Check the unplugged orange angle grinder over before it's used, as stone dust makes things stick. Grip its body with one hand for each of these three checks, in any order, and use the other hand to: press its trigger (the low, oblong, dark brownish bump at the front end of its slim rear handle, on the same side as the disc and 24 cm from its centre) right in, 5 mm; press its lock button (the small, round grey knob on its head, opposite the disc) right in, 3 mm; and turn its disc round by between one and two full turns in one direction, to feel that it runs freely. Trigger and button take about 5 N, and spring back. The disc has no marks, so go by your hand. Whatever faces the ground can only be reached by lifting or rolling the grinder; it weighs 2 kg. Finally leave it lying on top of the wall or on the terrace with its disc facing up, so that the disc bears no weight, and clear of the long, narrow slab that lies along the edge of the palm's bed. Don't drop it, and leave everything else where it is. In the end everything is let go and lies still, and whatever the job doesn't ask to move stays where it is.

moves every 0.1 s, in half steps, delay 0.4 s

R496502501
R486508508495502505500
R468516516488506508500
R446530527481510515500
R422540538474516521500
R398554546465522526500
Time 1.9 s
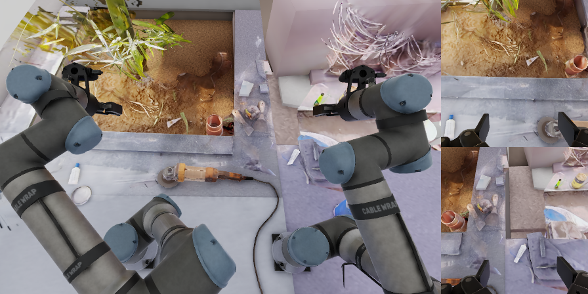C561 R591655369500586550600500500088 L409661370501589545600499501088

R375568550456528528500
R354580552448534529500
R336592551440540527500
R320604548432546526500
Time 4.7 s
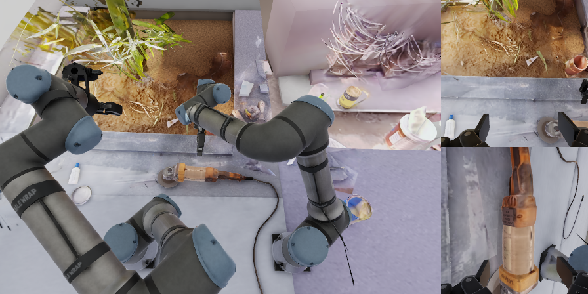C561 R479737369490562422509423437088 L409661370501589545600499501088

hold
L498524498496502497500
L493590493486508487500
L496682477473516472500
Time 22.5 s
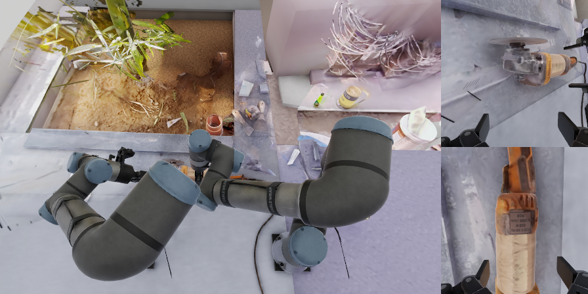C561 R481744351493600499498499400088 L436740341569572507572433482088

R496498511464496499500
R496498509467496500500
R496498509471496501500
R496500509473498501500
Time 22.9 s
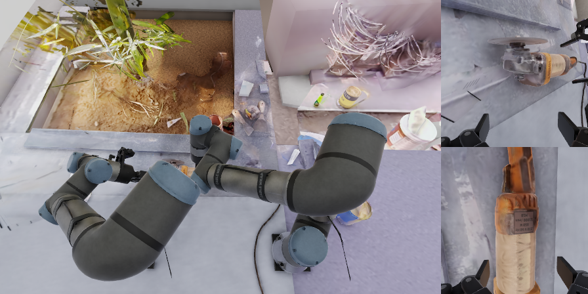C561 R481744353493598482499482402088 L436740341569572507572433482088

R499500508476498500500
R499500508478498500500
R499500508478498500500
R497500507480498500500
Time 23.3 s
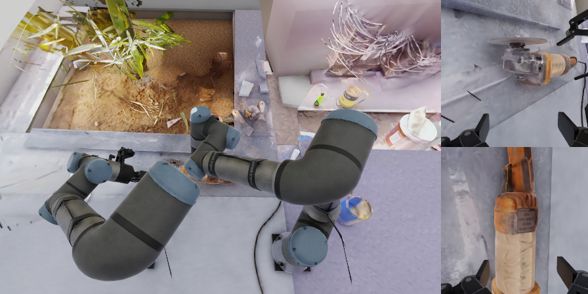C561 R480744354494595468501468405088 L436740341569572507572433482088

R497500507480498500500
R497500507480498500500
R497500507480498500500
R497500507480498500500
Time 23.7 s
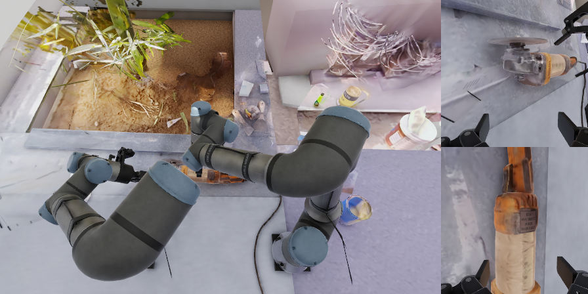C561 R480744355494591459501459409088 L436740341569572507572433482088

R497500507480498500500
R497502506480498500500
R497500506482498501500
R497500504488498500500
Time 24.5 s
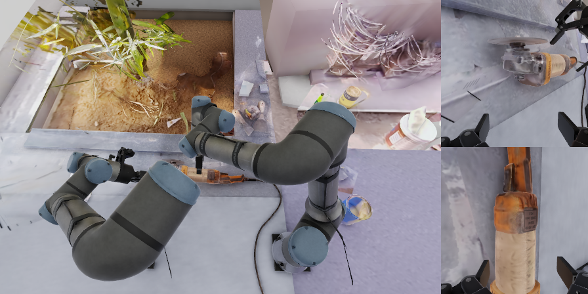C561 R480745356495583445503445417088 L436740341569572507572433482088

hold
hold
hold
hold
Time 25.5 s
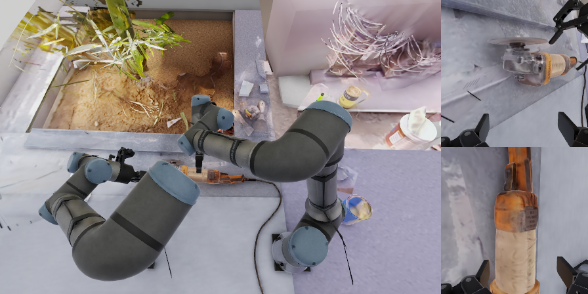C561 R480745356495582443504443418088 L436740341569572507572433482088

R501520496500508498500 L526530515500502498460
R499520494500506498500 L526528513500502498460
R500520492 L527528509500502498460
R500520490 L525526509500500498460
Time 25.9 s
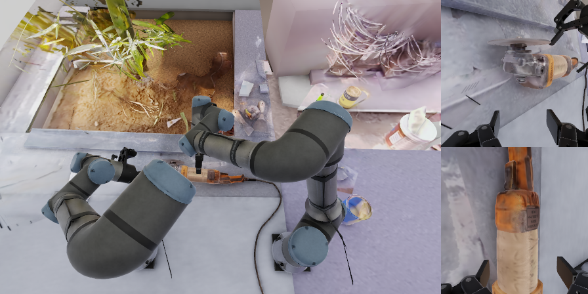C561 R480746356494582444501444417088 L438743342570571507571432481056

R500518488 L525524507500500500471
R500518488 L523522506500500500485
R500516488 L522520504500500500492
R500514488 L520518504
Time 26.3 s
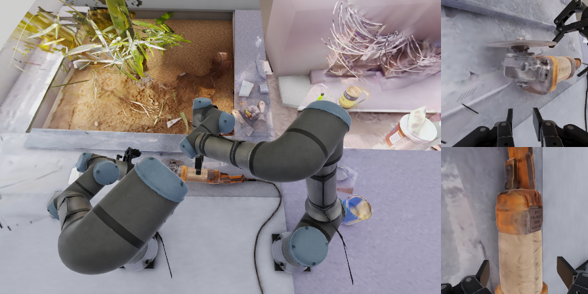C561 R480749356493583444498444417088 L441747344570571507570432481015

R500512490 L518516503
R500512490 L516516503
R500510490 L514514503
R500510492 L514512503
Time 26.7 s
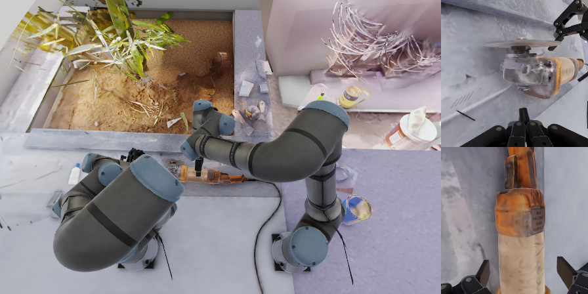C561 R480751355493583444498444417088 L444749345570571507570432481001

R500510492 L514512503
R500508492 L512510502
R500508492 L512510502
R499508494 L510508502
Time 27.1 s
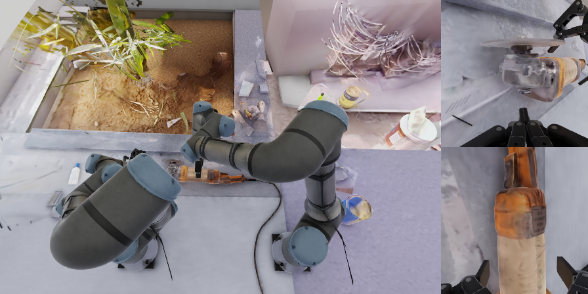C561 R479752354493583444498444417088 L446751345570571507570432481001

R501506494 L510508502
R501506494 L508508501
R501506494 L508506501
R501506494 L508506501
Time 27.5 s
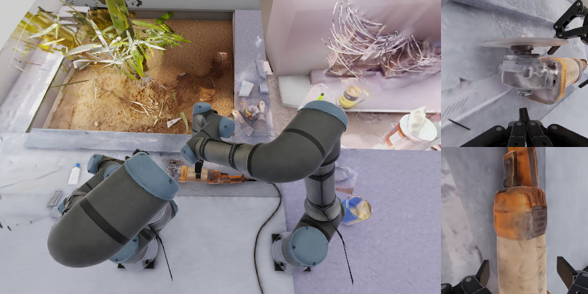C561 R479753353493583444498444417088 L447752345570571507570432481001

R499506494 L508506501
R499506494 L508506501
R499506494 L508506501
R501506494 L508506501
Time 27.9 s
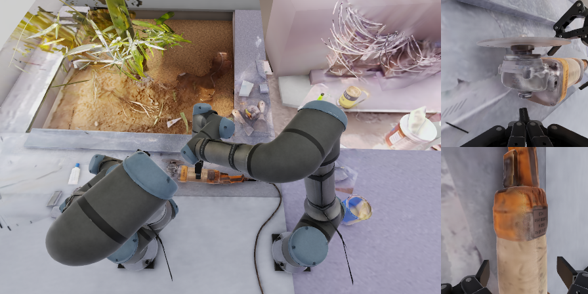C561 R479753353493583444498444417088 L448753346570571507570432481001

R501506494 L508506500
R501506494 L508506500
R501506496 L506506499
R501504496500500500460 L504504501
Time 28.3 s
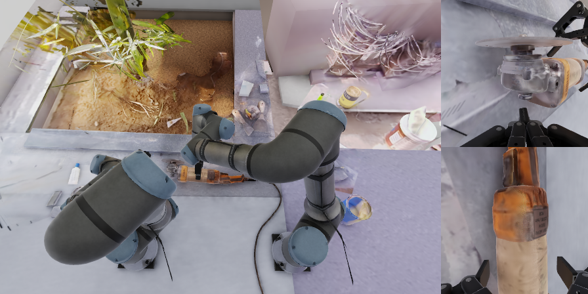C561 R479754352493583444498444417088 L449754346570571507570432481001

R501502496500500500460 L504502501
R501502496500500500460
hold
R500500498500500500460
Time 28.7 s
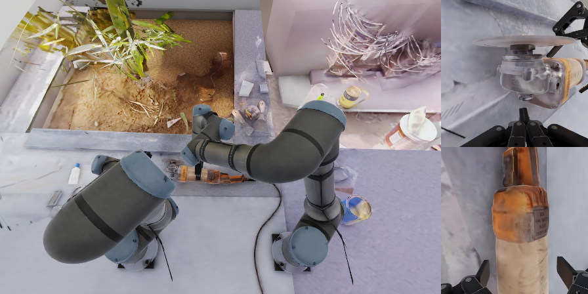C561 R479754352493583444498444417088 L449754346570571507570432481001

R500500498500500500460
R500500498500500500460
R500500498500500500460
hold
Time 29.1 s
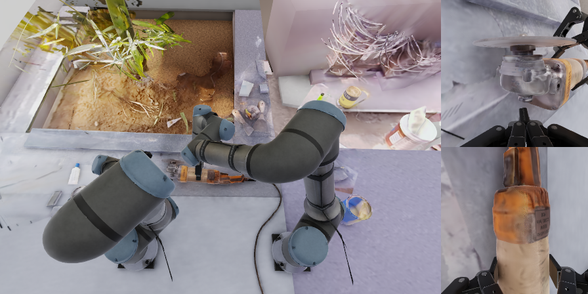C561 R479754352493583444498444417065 L449754346571571507570432481001

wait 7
L500500502
L499500504
L499500506
L499500508
L500498508
L500498508
L500498508
L500498508
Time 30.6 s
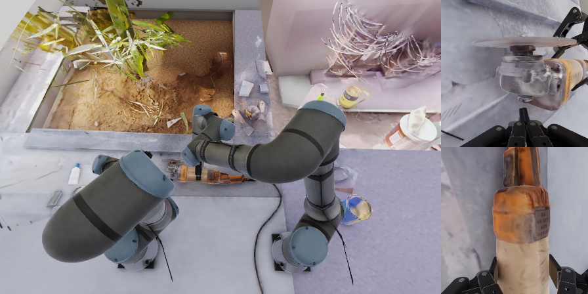C561 R479754352493583444498444417065 L450754346571570507570431481001

L500498508
L500498508
L501498506
L501498506
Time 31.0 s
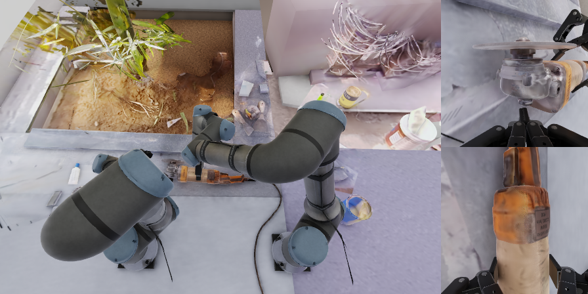C561 R479754352493583444498444417065 L450754347571570507570431481001

L500498508
L500498508
L499498508
L499498508
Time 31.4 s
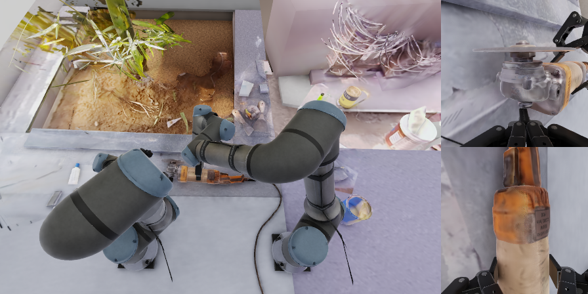C561 R479754352493583444498444417065 L450754348571570507570431481001

L500498508
L500498510
L500498510
L500498510
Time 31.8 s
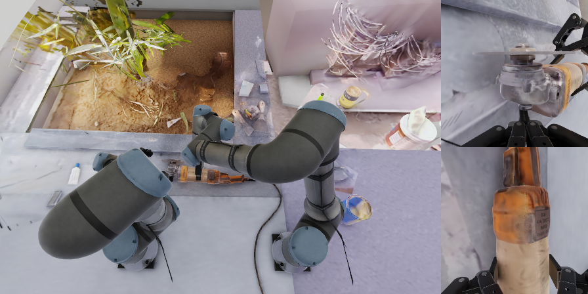C561 R479754352493583444498444417065 L450754349571570507570431481001

L500498510
L500500500
hold
L498500498
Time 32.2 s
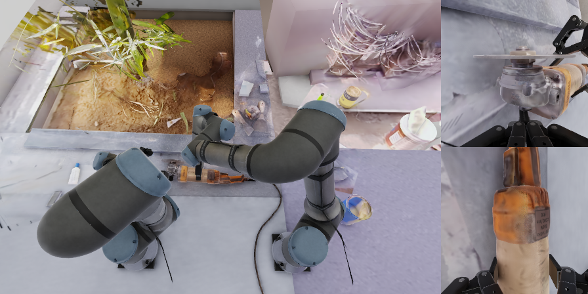C561 R479754352493583444498444417065 L450754349571570506570431481001

hold
hold
hold
hold
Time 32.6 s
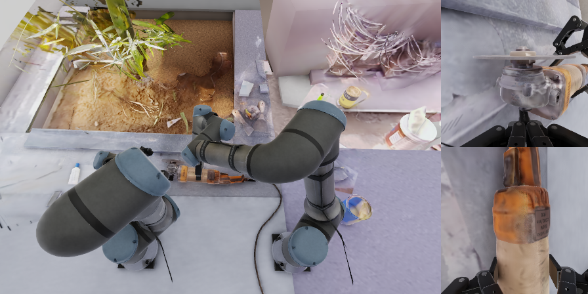C561 R479754352493583444498444417065 L450754349571571506570431481000

hold
R500498498 L498500489
R500496498 L494500477
R500496498 L495500475
R500492498 L486492475498498502500
R500488498 L479484480495494503500
R500484500 L472478485493492503500
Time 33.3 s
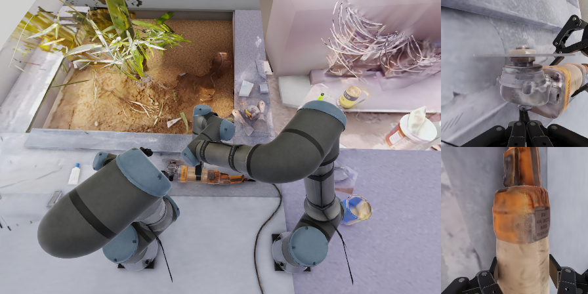C561 R479754352493583444498444417065 L450754349571571507570432481000

R498480502 L470472486493490505500
R498478502 L465470489493488505500
R495480503 L471474491495490505500
R495480503506500501490 L471472494495488507500
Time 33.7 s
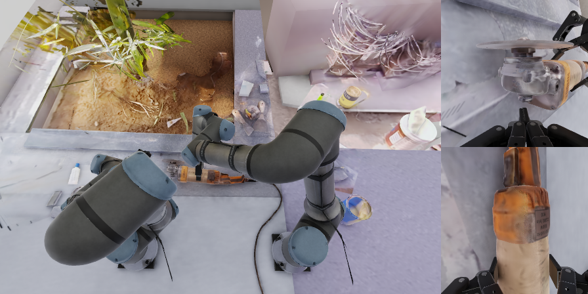C561 R480754351494583444498444417065 L448753346570571507571432482000

R495482505512500500490 L470472498493486507500
R495482505518500499490 L469468500492484509500
R497484504522500500490 L467466502490482508500
R497484504524500500490 L465466502490480510500
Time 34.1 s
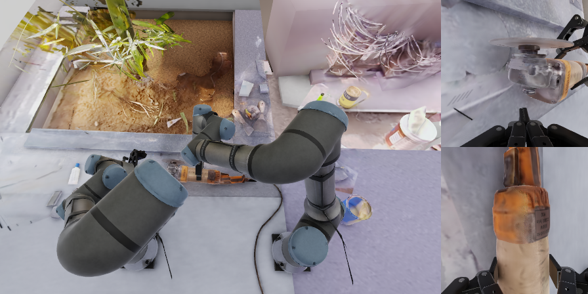C561 R480753351494583444498444417065 L444749344568573509573433487000

R497486504522500500490 L471472501492484509500
R497488504522500500490 L471472503490482508500
R497492506522502500490 L471470503490482508500
R497492506524502500490 L469468502490480510500
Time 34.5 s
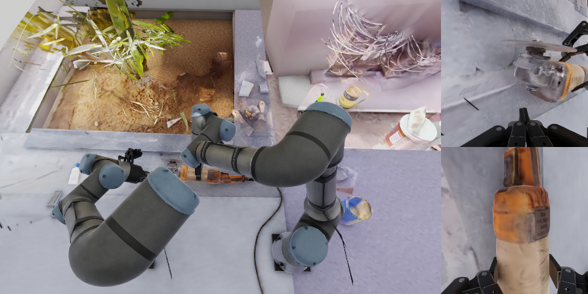C561 R480752351494586449497449414065 L441746344565575510576435494000

R497494506526502501490 L467466502490480510500
R497494506526500501490 L465464502490478510500
R497494504522500500490 L473472503492484509500
R497494504524500500490 L475470503490480510540
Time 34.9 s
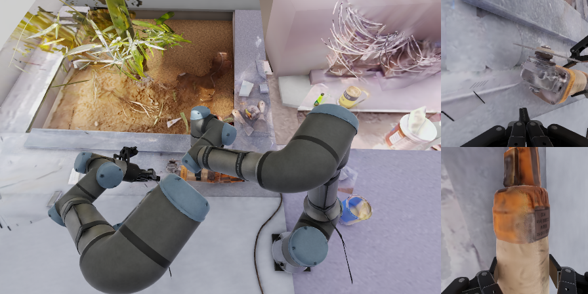C561 R480751352495591458497458409065 L437742345561578512578438503000

R497494506529500499490 L477468504490478510540
R497494506533502500490 L475464505488474512540
R497492506533502500490 L477464506488476512540
R495492505536502501490 L484462509485470515532
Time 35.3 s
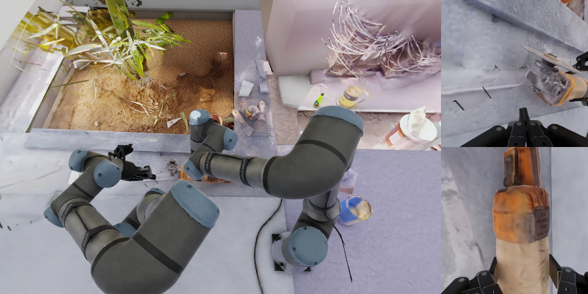C561 R480751352495594467496467406065 L433738345557581514580442512000

R495492507543502500490 L492460511483466517517
R495492507541502500490 L498462512485468517500
R495492507545502500490 L506464513483466517500
R497492507545502500490 L514464515482464519500
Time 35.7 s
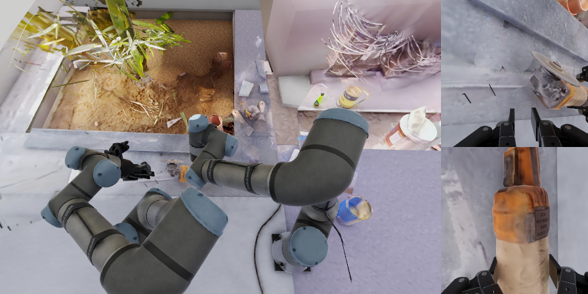C561 R480751352496598479496479402065 L430734346551585516581447523039

R497492507545502500490 L517468515485466517500
R497492507547502501490 L523468517482462519500
R497490507549502499490 L527470519482462519500
R495490507545500500490 L527472517484464519500
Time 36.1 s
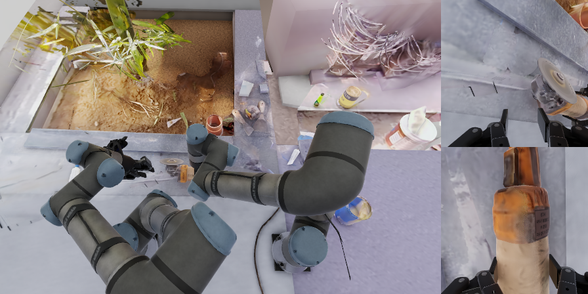C561 R480751352497600497495496400065 L430730347543589516581455538042

R495490507549500499490 L529476518482462519500
R495490507551502499490 L533478518482460521500
R495490507545502500490 L530482516485464517500
R495488507547502501490 L532488516482462519500
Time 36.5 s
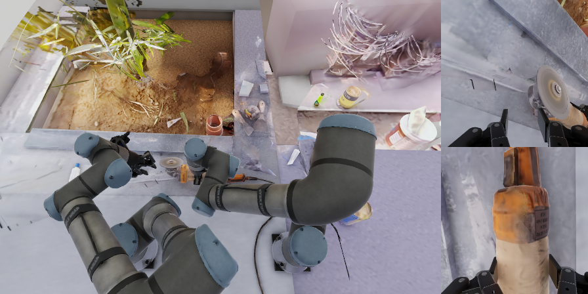C561 R480751353498599516494515401065 L433726349533593515577464553042

R495488507549502501490 L532490516482462519500
R497488507545500500490 L530494516485466517500
R497488507543500500490 L530498516485466517500
R497490507541500500490 L528500513485468517500
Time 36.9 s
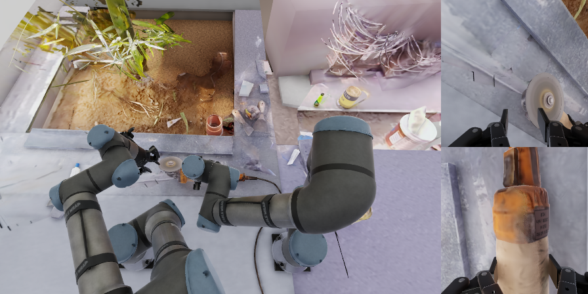C561 R480751353499595532494532405065 L436724351524596513571473566042

R497492506539502499490 L528504513485470515500
R495492505535502500490 L524504511487472514500
R495492505526502501490 L522506510488476512500
R495492503518500501490 L522506510490478512500
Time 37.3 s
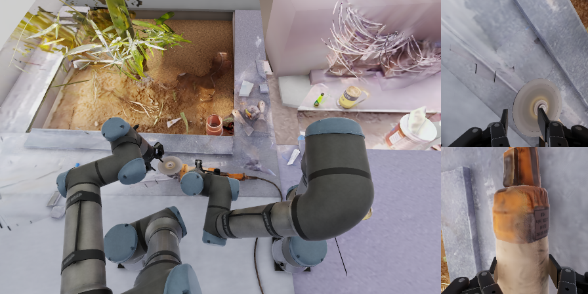C561 R480750354500586551494550414065 L440723352514599508560485578042

R495494503510500502490 L521506510490480510500
R497494504506500501490 L519506508492480511500
R497494504 L517504507492482509500
R497494504 L515504507492484509500
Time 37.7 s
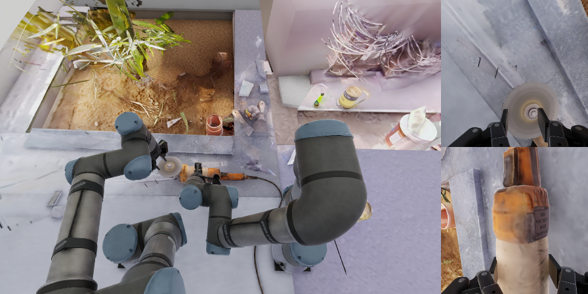C561 R480750354501579561494561421065 L443724354508600504552492585042

R497494504 L513504507495486507500
R497496504 L511504504495488507500
R498498502 L511504504495490505500
L511504504495490505500
